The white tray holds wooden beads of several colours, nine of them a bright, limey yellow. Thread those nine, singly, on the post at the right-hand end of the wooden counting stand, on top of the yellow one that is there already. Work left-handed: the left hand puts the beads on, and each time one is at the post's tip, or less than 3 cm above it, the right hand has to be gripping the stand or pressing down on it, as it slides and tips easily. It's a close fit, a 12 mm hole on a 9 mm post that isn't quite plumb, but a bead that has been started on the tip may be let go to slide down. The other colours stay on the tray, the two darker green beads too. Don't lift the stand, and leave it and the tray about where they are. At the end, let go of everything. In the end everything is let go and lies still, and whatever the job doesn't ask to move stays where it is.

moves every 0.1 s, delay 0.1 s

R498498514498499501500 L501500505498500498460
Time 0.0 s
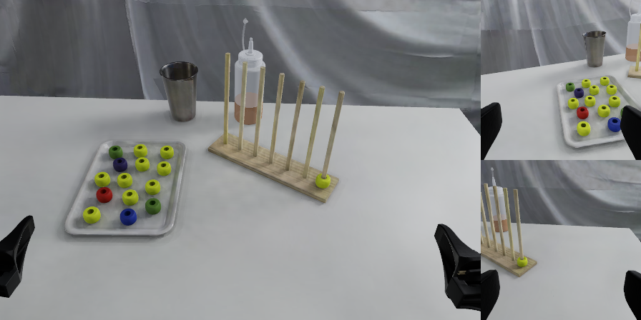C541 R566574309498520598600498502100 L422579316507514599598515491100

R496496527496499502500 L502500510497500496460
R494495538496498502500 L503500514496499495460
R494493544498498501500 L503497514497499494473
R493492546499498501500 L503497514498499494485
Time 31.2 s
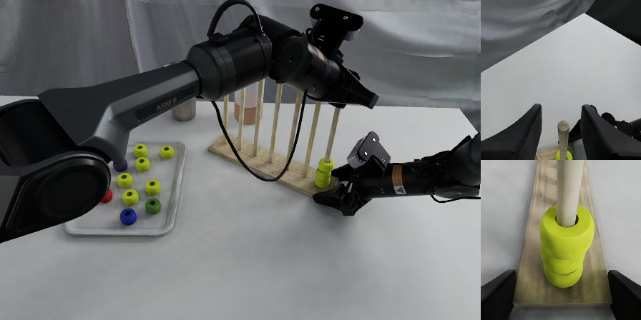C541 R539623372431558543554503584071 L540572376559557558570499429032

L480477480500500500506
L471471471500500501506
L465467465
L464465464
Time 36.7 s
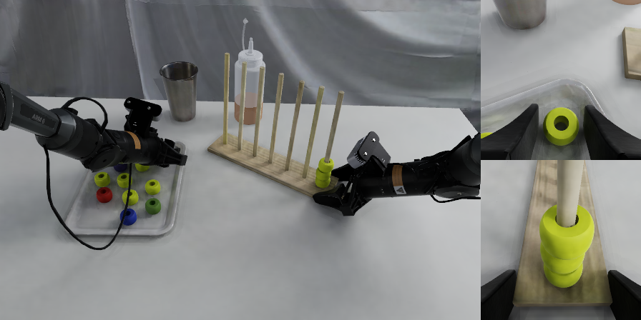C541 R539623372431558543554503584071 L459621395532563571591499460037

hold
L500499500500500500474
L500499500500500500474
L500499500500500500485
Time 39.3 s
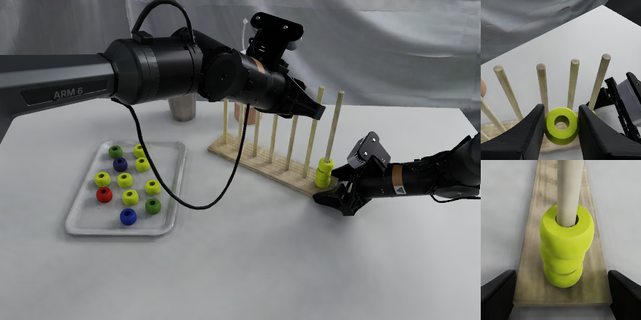C541 R539623372431558543554503584071 L524569369557555561573500432027

L542481498499506501490
L526494508
L513503513499500502490
L507506514
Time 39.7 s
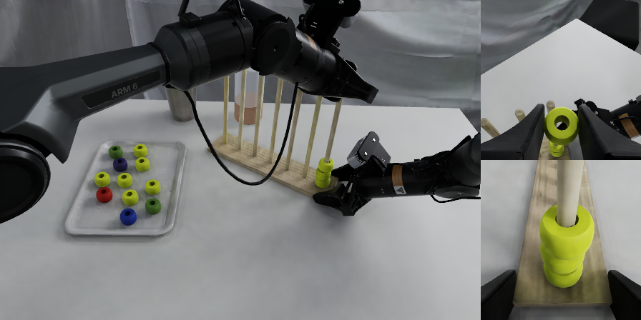C541 R539623372431558543554503584071 L537565369561555557569500427027

L505503512
L503500510
L502499510
L502499509
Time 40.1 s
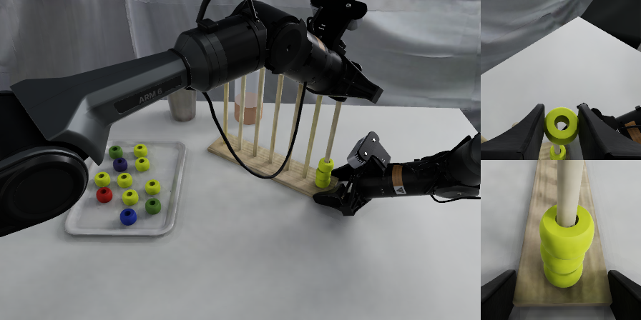C541 R539623372431558543554503584071 L539566373560556557569500428027

L502499509499499500490
L502500508
L500499505
L499499503
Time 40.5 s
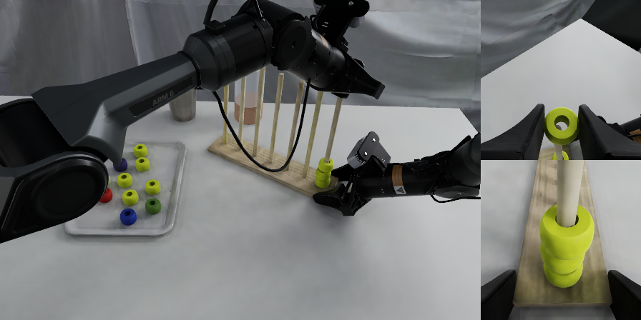C541 R539623372431558543554503584071 L540567375560556557570500428027

L498499501
L498498501
L498498500
L498498500
L499498500
L499498500
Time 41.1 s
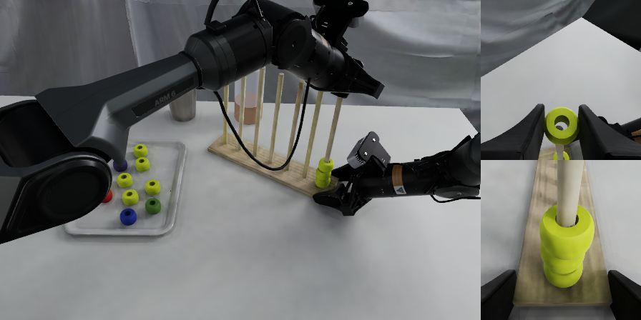C541 R539623372431558543554503584071 L540567375559557557570499428027

L500498500
hold
hold
hold
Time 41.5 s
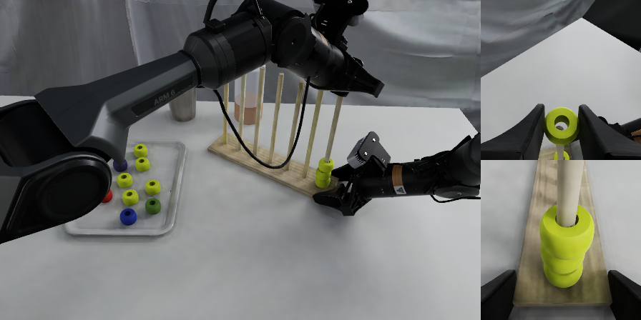C541 R539623372431558543554503584071 L540566375559557557570499428027

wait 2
L500502501
L500505502
L500508501
L500510501
L500512501
L501509501
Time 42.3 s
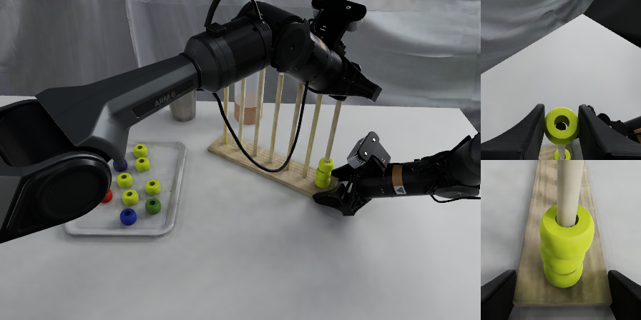C541 R539623372431558543554503584071 L540570376559558557570499429027

L501506501
L501504501
hold
L501498500
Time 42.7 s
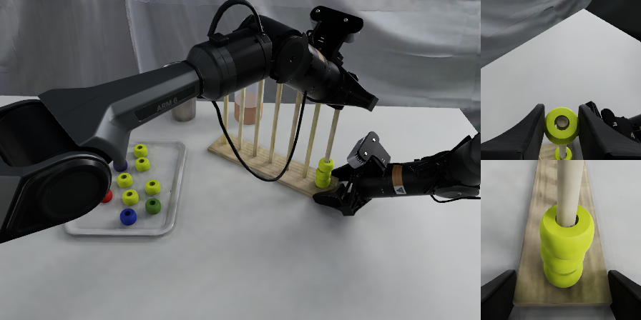C541 R539623372431558543554503584071 L540573376558558557570499429027

L501496500
L501496500
L500496500
L500496500
L500496500
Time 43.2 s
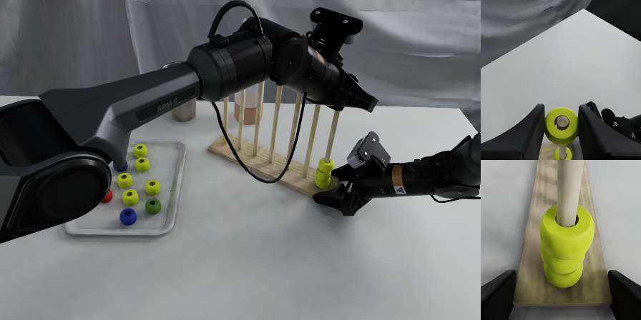C541 R539623372431558543554503584071 L540573376559558557570499429027

L500496500
L500497500
hold
hold
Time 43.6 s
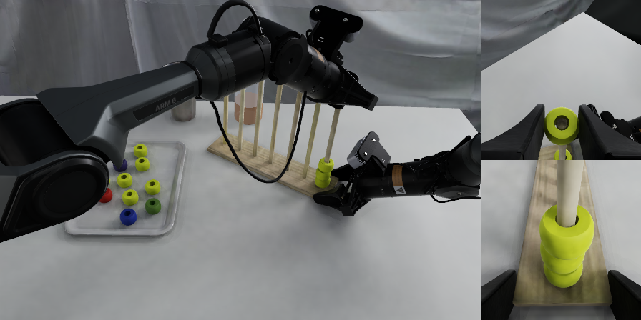C541 R539623372431558543554503584071 L540572376559557557570499428027

hold
hold
L500500500500499500514
L500500500500500500505
hold
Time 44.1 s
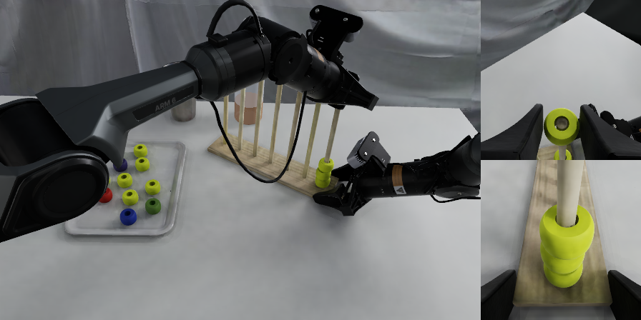C541 R539623372431558543554503584071 L540572376559557557570499428035

hold
hold
hold
hold
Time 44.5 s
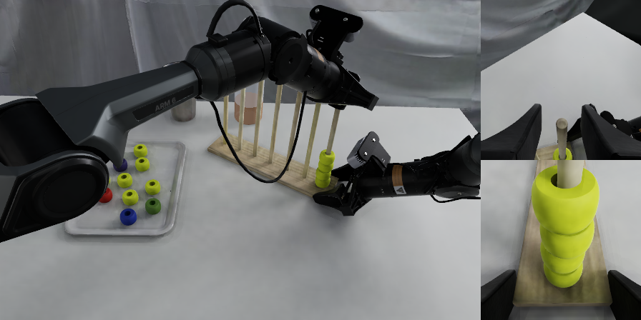C541 R539623372431558543554503584071 L540572376559557557570499428032

L496493496
L492486491
L481477481500500500505
L472471472500500500505
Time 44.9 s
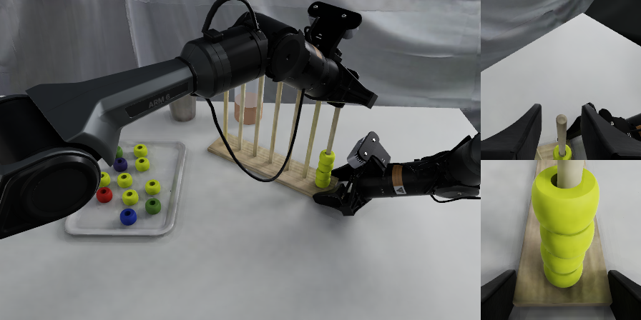C541 R539623372431558543554503584071 L537569373559557557570499428034

L466469467
L465467466
L478478478
L490490490
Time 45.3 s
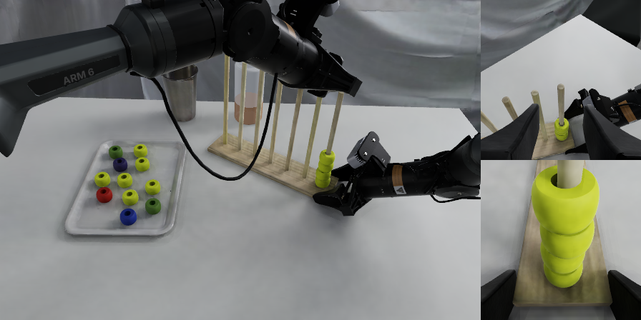C541 R539623372431558543554503584071 L526557363560556558570499428036

L497501498
L499506500
L500505500
L500503501
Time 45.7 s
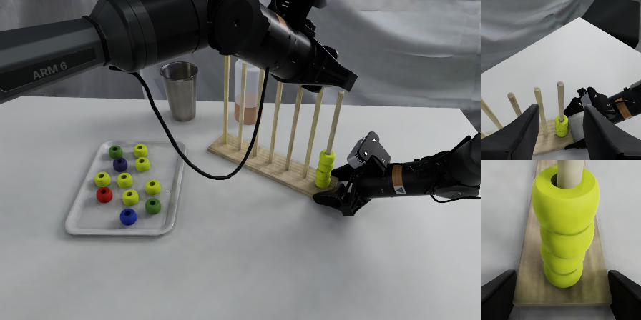C541 R539623372431558543554503584071 L526556362560556558570499428036

L500503501
L500503501
L500502500
L501502500
L501502500
L501502500
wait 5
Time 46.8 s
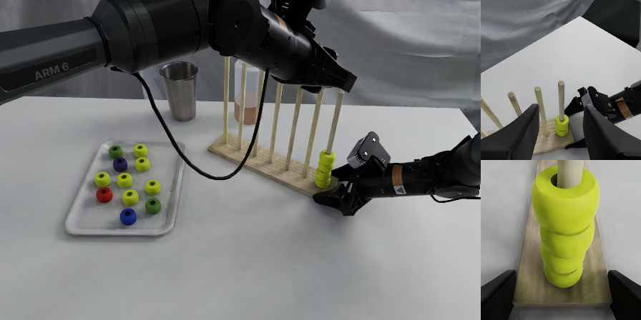C541 R539623372431558543554503584071 L526557363559556558570499429036

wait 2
L498504503
L491515511499498500500
L479532524497495499500
L463550537496490497500
L446565547496485496500
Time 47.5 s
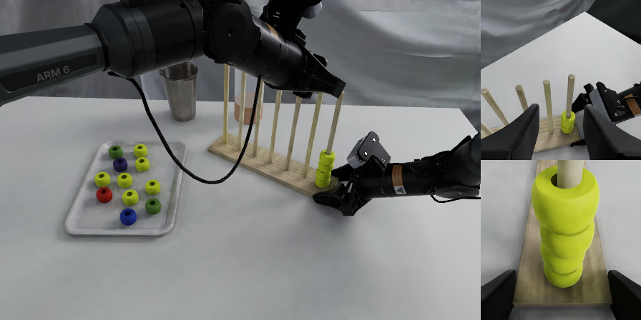C541 R539623372431558543554503584071 L520565368557558558573497432036

L428573551496480495500
L410576549497475496500
L394575541499471498500
L383572529500468502500
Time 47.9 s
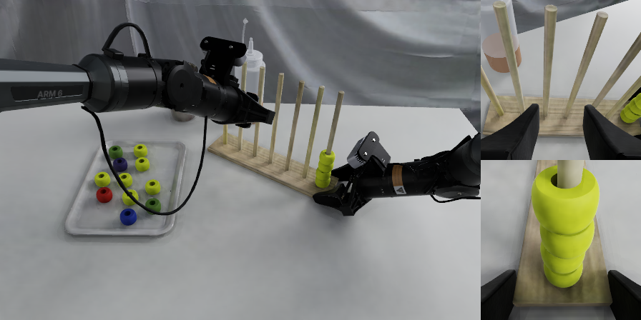C541 R539623372431558543554503584071 L492591383542560568588491453036

L382564515500468505500
L389553503500471507500
L408540495500476508500
L437525494501483506500
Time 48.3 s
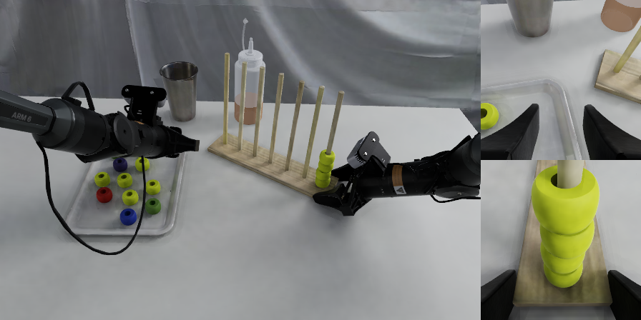C541 R539623372431558543554503584071 L460609386517563576598495482036

L467511496501491504500
L487503498501496502500
L495501499
L497501499
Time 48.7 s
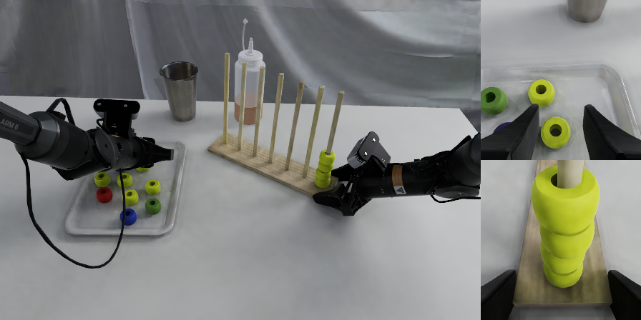C541 R539623372431558543554503584071 L448613385506563577600499492036

L497501499
L497501499
L498501499
hold
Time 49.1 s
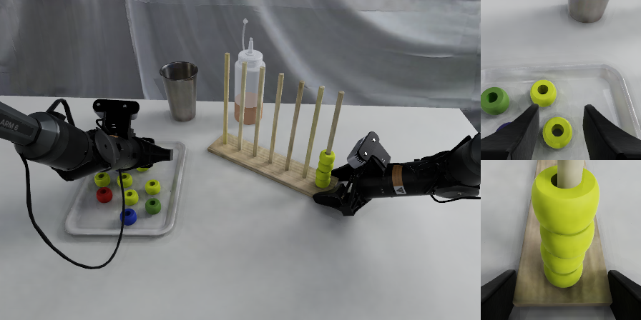C541 R539623372431558543554503584071 L448613385506563578600500493036

hold
hold
hold
L499505501
L499509502
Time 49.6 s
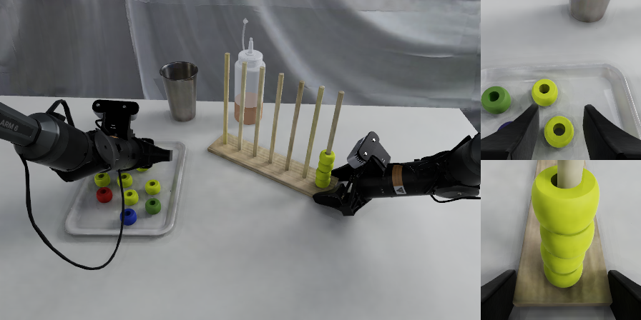C541 R539623372431558543554503584071 L448613385505563578600500493036

L500508502
L500509501
L500508501
L500509501
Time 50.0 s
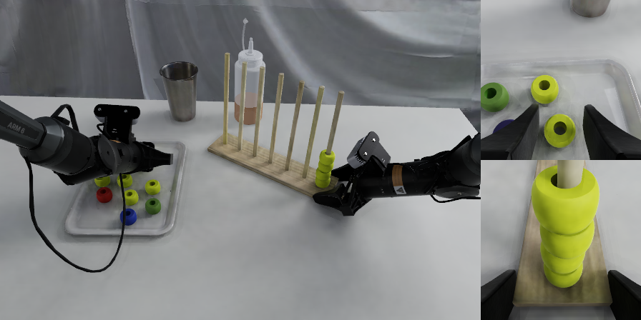C541 R539623372431558543554503584071 L448616385505563578600500493036

L500509501
L500509501
L500509501
L500506501
